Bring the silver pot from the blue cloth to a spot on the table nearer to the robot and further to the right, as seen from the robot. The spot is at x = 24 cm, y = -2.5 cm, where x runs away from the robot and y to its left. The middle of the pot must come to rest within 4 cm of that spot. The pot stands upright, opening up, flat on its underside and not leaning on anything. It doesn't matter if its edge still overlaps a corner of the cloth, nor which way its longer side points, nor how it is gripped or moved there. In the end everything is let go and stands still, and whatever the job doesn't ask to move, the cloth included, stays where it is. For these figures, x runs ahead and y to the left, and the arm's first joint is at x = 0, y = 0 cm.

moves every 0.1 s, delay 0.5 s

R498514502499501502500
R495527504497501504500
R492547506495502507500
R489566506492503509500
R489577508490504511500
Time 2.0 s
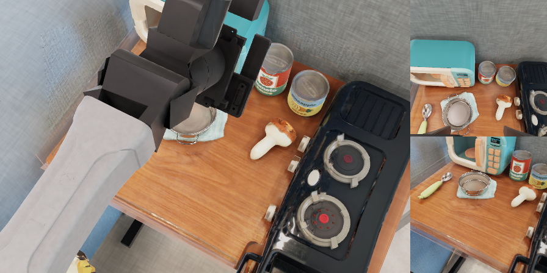C566 R505653341535569563587500451074

R493579510490505511500
R497577512491506510500
R500575512492506509500
R501562511493505507500
R501551509494504506500
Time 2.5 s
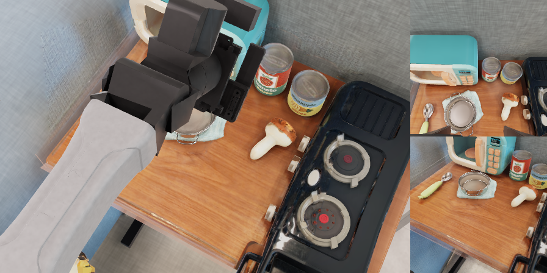C566 R503662342533571562587503451074

R500534504496503504500
R498524500497502503500
R496520496497501502500
R495520493495501503500
R494521492495501503500
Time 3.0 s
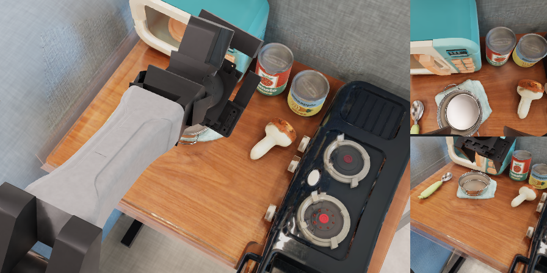C566 R502686347527580553584508446074

R494522491494501503500
R495520491494501503500
R496514494495500502500
R498506497
R499501498
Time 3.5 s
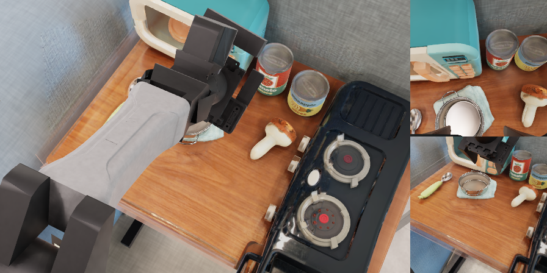C566 R503688350527579555583509445074

R500501498
R501501497
R500501498
R500501498
R500501498
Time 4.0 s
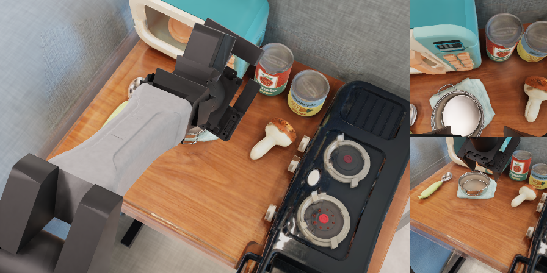C566 R501693348525582551582509444074

R500501498
R500501498
hold
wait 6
R503507504500500500468
R507513508501500500468
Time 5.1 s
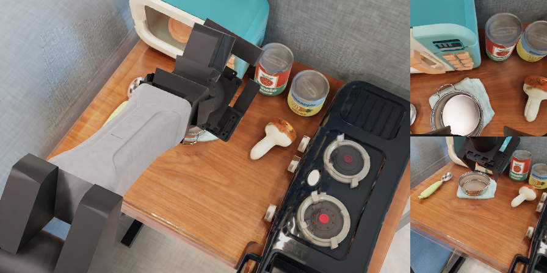C566 R502693348526582550582509444074

R507521510501500500481
R507523512
R507521512505500498500
R507519513506500497500
R508513514507499497500
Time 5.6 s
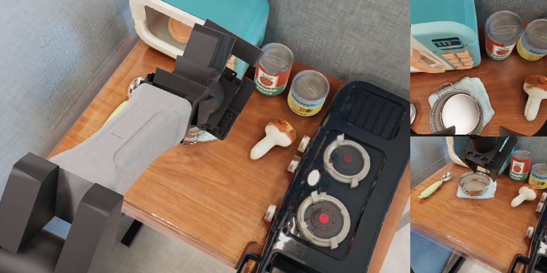C566 R501694347525583549582508444050

R508508515507499497500
R509500516507500497500
R508496515507500497500
R507494513507500497500
R507494512506500497500
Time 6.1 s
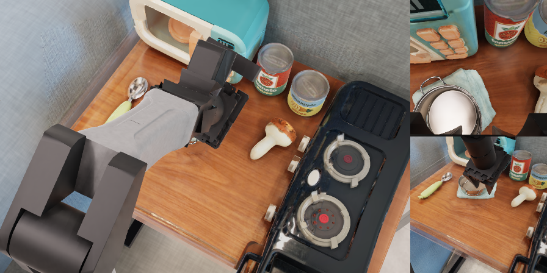C566 R501706346523586545582508443042

R506495510505499498500
R505495510505500498500
R505495508504500498500
R503497506503499499500
R502498503
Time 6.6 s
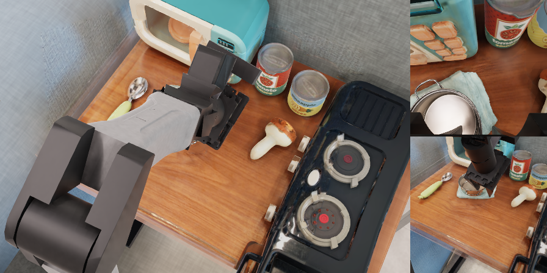C566 R501709348524585547582508444042

hold
hold
hold
hold
hold
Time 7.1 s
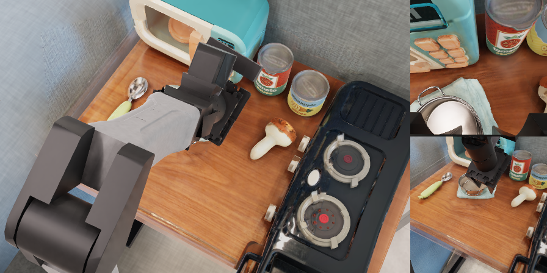C566 R503708350526583550582509444042

hold
hold
R499500500500500500460
R499500500500500500460
R499500500500500500472
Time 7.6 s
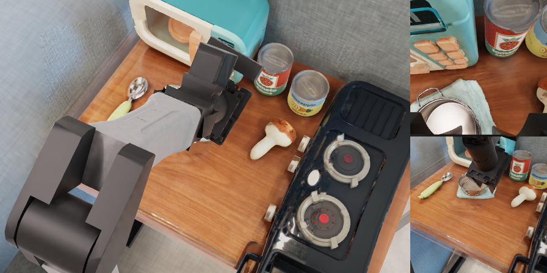C566 R503707350526582550583508444042

R499500500500500500493
R499500500500500500494
R499500500500500500494
R500491497
R500482495
R502472480
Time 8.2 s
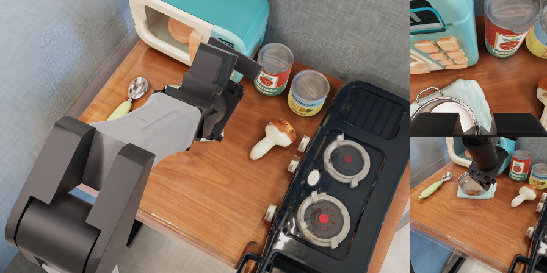C566 R503707350526582550583508444006

R504462465
R507462452501499500494
R504471443
R499490437498496502494
R494502435496494503494
R494509438497493503494
R495510441498493502494
R494513457500493501494
R493515472501493501494
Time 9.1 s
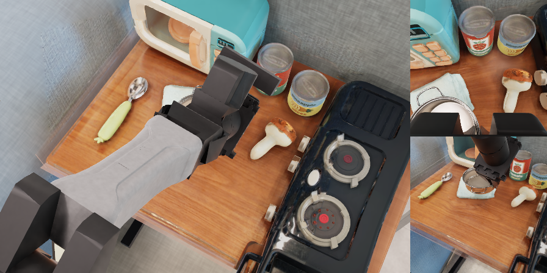C566 R509696337529580552581508442006

R491510489501492500494
R495502498502494499494
R499495504503496498494
R501494504503497498494
R501494503503498498494
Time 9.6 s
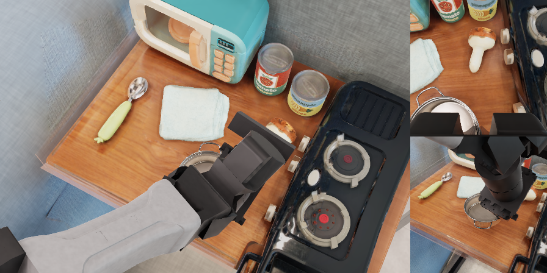C566 R510701313526583549581509442006

R501494503503499498494
R502494502503500498494
R502495502
R501497501
hold
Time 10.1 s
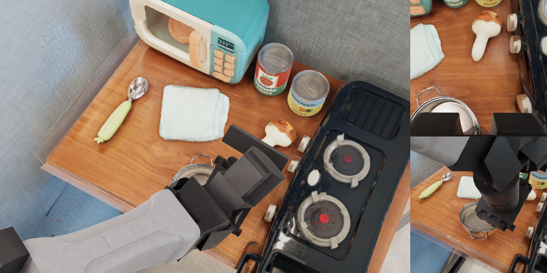C566 R508704311522584549584510446006

hold
hold
hold
hold
hold
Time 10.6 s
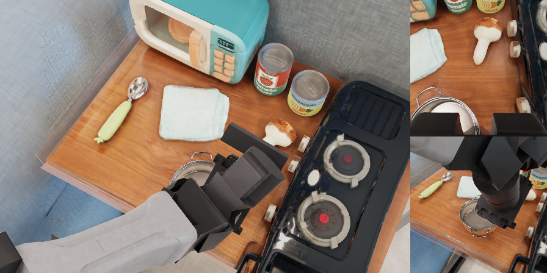C566 R508702311523582552584510447006

hold
R500506500
R500512500
R500517500
R501519500
R502517501
R502514501
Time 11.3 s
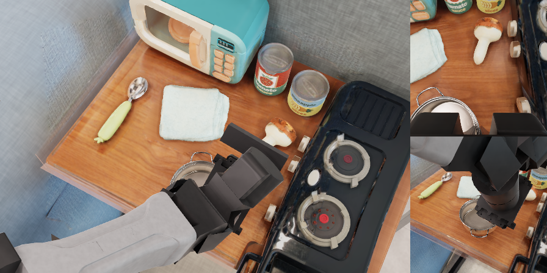C566 R508702311523582552584510447006

R502509501
R502506501
R501505500
R500506500
R499506499
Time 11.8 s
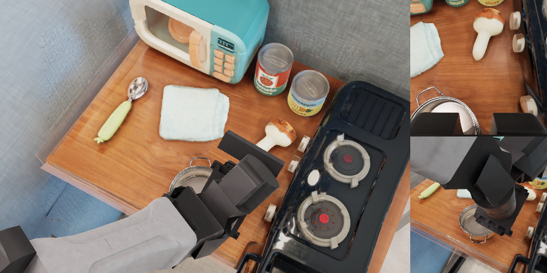C566 R508707311524582552584509447006

R498506499498500502494
R498505499
R499503499
hold
hold
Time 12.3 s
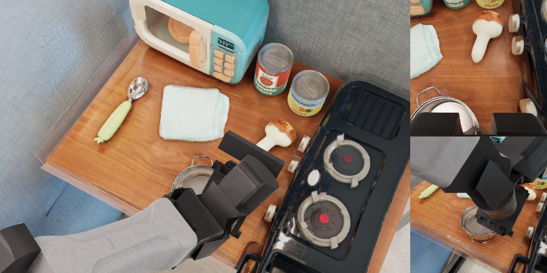C566 R509708312525581553584509447006

hold
hold
R500500500500500500526
R500500500500500500526
R500500500499500500523
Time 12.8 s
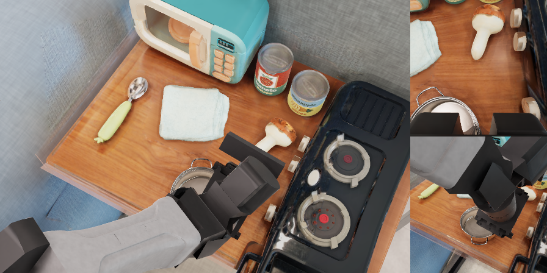C566 R508709311523582552584510447006

hold
hold
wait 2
R500484499
R500469498
R500451497
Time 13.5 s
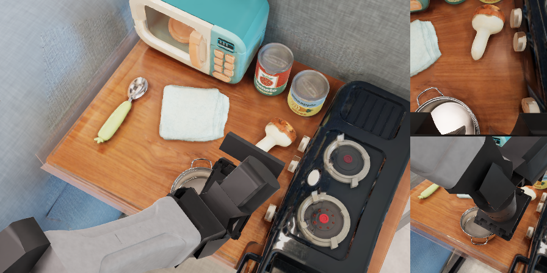C566 R508709311523582552584510447032

R501436497
R497439493
R490450488
R487473485497500505500
R487488486496500505500
R490495490497499504500
R493494494
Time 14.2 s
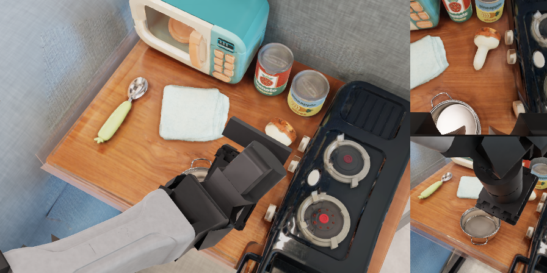C566 R510695313526580554584508447032

R497492497
R498491498
R500490499
R500491501
R500495501
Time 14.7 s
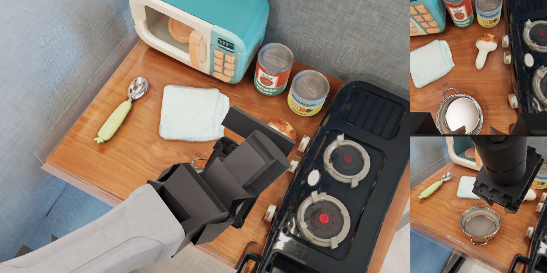C566 R508688310523583551584510446032

R499499501
hold
hold
hold
hold
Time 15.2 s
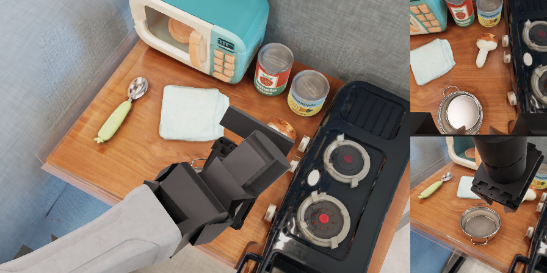C566 R508686309523583551584509447032

hold
hold
hold
hold
hold
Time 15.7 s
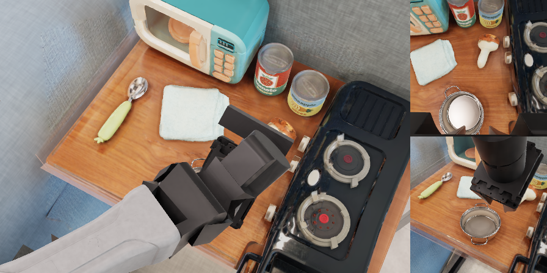C566 R507685309523582552584510447032

hold
hold
hold
hold
hold
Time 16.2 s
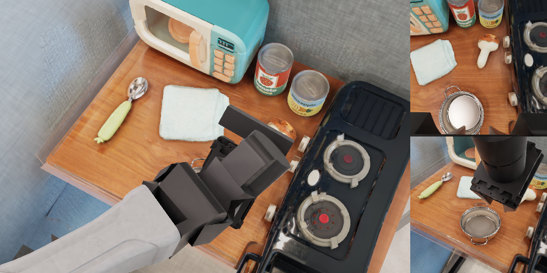C566 R507685309523582552584510447032

done
